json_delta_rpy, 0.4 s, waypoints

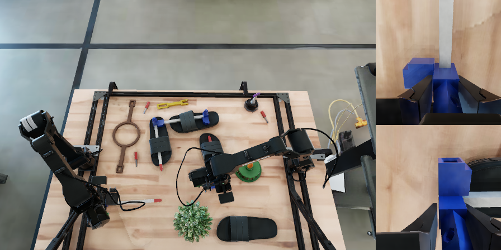R -91 -126 69, -3 -15 -99, 98 19 -6, 22. L -173 349 63, 0 3 -100, -100 -7 -1, 22. Camera -294 14 1054, 43 0 -90, 1 -100 0

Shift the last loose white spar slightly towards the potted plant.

{"right": {"position": {"x": 41.5, "y": 3.6, "z": -10.6}, "rotation": {"roll": 0.5, "pitch": -2.4, "yaw": -0.2}, "grip": 0.01}, "left": {"position": {"x": -0.1, "y": 0.1, "z": -0.1}, "rotation": {"roll": 0.1, "pitch": -0.2, "yaw": 0.0}, "grip": 0.00}}
